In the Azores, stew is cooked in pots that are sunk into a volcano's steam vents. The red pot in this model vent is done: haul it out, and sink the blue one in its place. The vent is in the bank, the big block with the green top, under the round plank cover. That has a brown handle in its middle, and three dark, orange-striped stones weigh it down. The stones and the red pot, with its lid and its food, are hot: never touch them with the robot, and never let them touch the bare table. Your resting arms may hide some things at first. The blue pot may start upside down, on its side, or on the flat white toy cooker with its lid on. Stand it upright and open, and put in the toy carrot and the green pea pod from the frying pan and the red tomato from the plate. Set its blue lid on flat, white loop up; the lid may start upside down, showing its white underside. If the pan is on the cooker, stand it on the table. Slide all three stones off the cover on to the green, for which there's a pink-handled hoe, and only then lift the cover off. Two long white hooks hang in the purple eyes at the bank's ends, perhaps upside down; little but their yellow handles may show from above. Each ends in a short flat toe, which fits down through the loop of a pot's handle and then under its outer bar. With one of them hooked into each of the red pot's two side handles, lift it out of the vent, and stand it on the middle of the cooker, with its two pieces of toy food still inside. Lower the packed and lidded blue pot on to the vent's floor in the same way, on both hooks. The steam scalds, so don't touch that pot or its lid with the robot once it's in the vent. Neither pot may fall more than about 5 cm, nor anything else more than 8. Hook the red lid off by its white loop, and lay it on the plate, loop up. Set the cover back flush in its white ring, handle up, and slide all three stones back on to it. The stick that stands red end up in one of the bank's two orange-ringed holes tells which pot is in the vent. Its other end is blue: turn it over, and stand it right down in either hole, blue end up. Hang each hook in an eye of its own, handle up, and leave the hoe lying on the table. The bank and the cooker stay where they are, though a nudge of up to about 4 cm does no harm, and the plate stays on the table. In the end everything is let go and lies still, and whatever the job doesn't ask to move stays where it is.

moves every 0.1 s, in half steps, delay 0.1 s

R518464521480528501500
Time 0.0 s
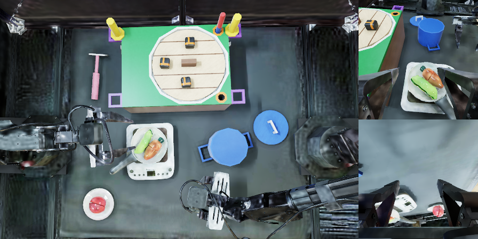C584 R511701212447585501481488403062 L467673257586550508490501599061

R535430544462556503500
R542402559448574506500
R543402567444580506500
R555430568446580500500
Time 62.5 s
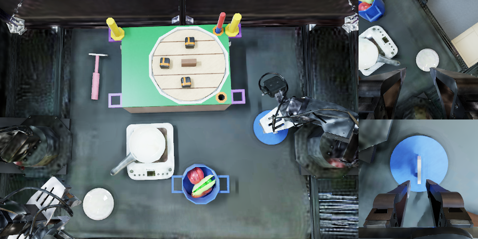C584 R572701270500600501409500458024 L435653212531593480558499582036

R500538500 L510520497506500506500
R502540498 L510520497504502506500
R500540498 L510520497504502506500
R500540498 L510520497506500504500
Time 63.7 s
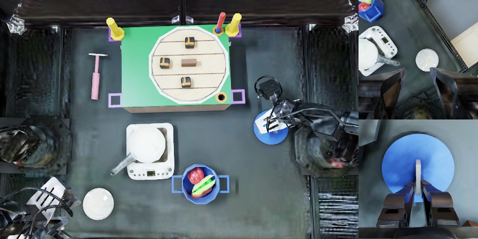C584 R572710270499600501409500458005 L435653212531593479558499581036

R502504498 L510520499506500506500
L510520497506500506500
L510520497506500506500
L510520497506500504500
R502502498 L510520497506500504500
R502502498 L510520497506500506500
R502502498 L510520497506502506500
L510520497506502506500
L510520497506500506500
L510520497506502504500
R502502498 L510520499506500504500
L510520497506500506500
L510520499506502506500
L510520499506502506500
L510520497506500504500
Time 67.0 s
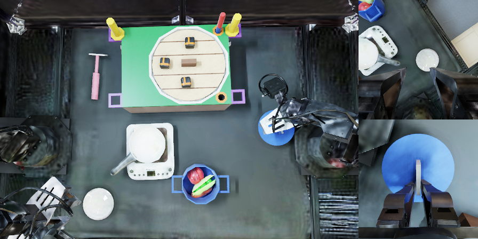C584 R572701269501600500409501458005 L435654212531593480558499582036

R386442426494506504496 L510520499506500504500
R382444420494506504496 L510520497506502504500
R382444422492508505496 L510520497506502506500
R382444422492508507496 L510520499506502506500
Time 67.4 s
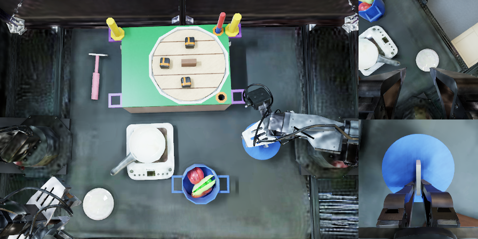C584 R556692257500600497407499463005 L435653212531593480558499582036

R380442422492508507496 L510520499506500506500
R382442420492508507496 L510520499506500504500
R382440420492508507496 L510520499506500504500
R384440420492510507496 L510520497506502504500
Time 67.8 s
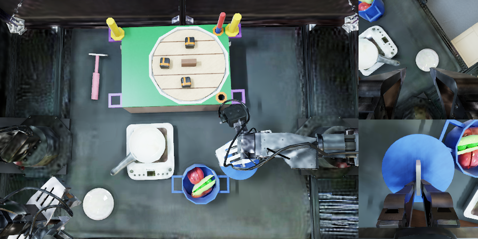C584 R536684243498600492405495468005 L435653212531593480558499582036

R384440420492510507496 L510520499506500506500
R384440418492508507496 L510520499506500506500
R411476438494506506496 L510520499506500506500
R439514456496504506496 L510520497506500504500
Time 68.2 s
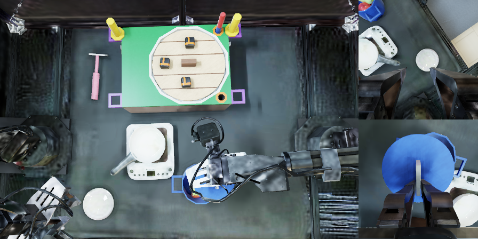C584 R519677232496599489404493473005 L435653212531593480558499582036

R466536480496504506496 L510520497506500504500
R479540491498502506496 L510520497506500506500
R492532497 L510520497506502506500
R496524498 L510520497506502506500
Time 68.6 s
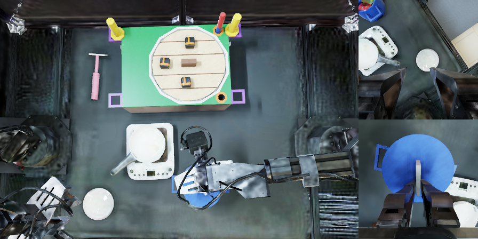C584 R512683226494599487404491475005 L435653212531593480558499582036

R496508498 L510520497506500506500
R498498496 L510520497506500504500
R498490496 L510520499506500504500
R498490496 L510520497506502504500
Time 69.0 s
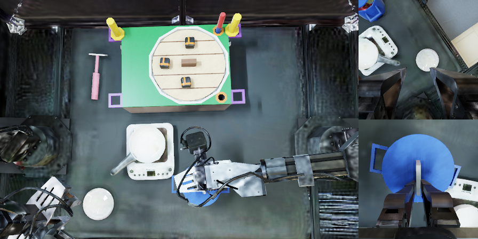C584 R512688226494599487404491475005 L435653212531593480558499582036

R498488496 L510520497506502506500
R496488498 L510520497506502506500
R496488496 L510520499506500506500
R496488496 L510520497506500504500
R496486496 L510520497506502504500
R496486498 L510520497506502504500
R498486496 L510520497506500506500
R498486498 L510520497506500506500
R496486498 L510520497506502506500
R496486498 L510520497506502506500
R498486498 L510520497506500506500
R498486498 L510520497506500504500
R498486498 L510520499506500504500
R498486498 L510520497506502504500
R496486498 L510520497506502506500
R496486498 L510520497506502506500
R498486498 L510520499506500506500
R498486498 L510520497506502504500
R498486498 L510520497506502504500
R496486498 L510520497506500506500
R496486498 L510520499506500506500
R498502498 L523536516509476511507
R498518496 L537552533511450517507
R498520496 L546564549512434521505
R500522498 L548570557512432523500
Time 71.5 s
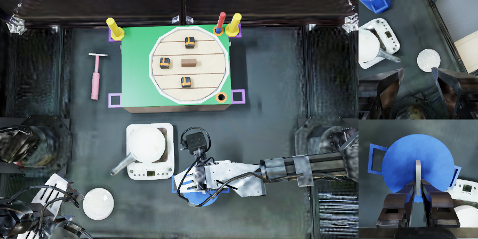C584 R512689226493599487404490475005 L438656214530594486542501591042

R500510500 L548570557512430525500
R500506500 L546570557510430527500
R502504506 L544568557506430526500
R505504510 L546564557504430524500
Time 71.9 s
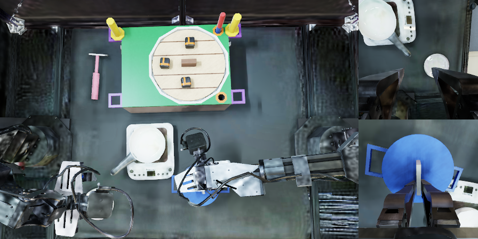C584 R512691226493599487404490475005 L443664222522598498505501600042

R507504514 L546562557500430524500
R507502518 L548560555498430522500
R507500520 L546560553495434520500
R505500520 L542562549493438521500
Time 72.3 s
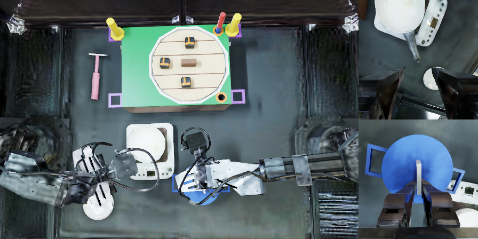C584 R512691226493599487404490474005 L450672230510600503462501592042

R503502516 L533574538495456514500
R503504514 L524584526499472510500
R501504512 L511592515501488510500
R501504512 L503594512503494510500
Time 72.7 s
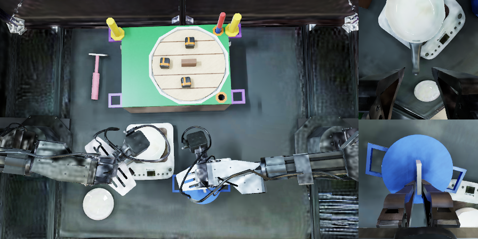C584 R513691227493599486404489474005 L456683236503600500436502577042

R503506512500502498520 L499570510503498508500
R501506512500502498520 L497544510503498508500
R501504512500502500516 L495530510503500508500
R501502510 L495524510503500508500
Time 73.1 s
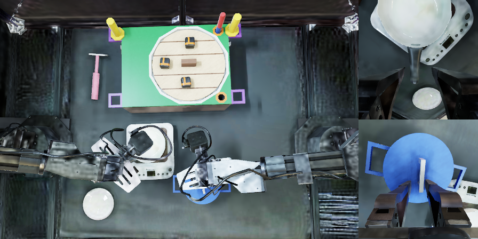C584 R513692227493599486404490474023 L457690236503600500435502576042

R499500508 L495524510503500508500
R499496508 L495524510505500508500
R499496508 L495524510505500508500
R501466512 L495524510505500508500
R503438516 L495524510503500508500
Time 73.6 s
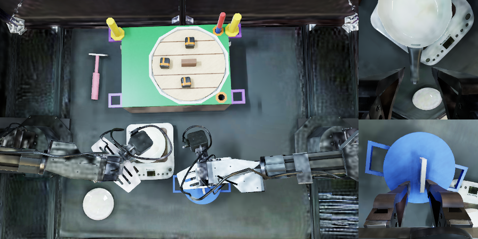C584 R513693227493599486404490474024 L457690236503600500435502576042

R499408520 L495524510503500508500
R495396520 L495524510503500508500
R519414509506476506500 L495524510503500508500
R542434495513448507500 L495524510503500508500
